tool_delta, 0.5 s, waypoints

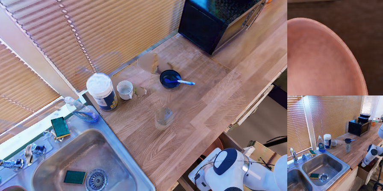R 299 885 70, 2 90 43, -73 31 -61, 4. Camera 1025, 0 90 44, 100 0 0

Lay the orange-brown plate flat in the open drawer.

R524534556478506505496
